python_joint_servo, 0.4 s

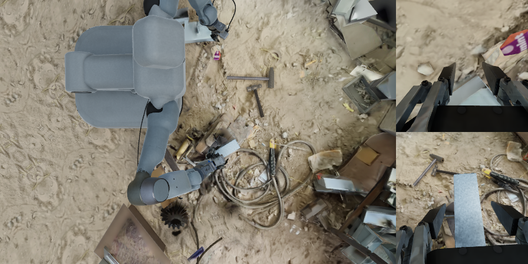R joints -50 -37 -45 122 76 20 -16, 267 -419 383, 56 32 -77, 50 -87 0, 75. L joints 45 -27 48 -102 -59 26 -18, 282 245 63, 29 -17 -94, -59 -80 -3, 43. Camera 162 -244 2022, -2 -4 -100, 100 -2 -2
right.servo_j([-0.864, -0.644, -0.791, 2.132, 1.323, 0.350, -0.287])
right.gripper.move(0.075)
left.servo_j([0.781, -0.463, 0.837, -1.784, -1.027, 0.461, -0.311])
left.gripper.move(0.043)

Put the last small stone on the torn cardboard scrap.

right.gripper.move(0.076)
left.servo_j([0.856, -0.500, 0.638, -1.756, -1.576, 0.420, -0.646])
left.gripper.move(0.044)
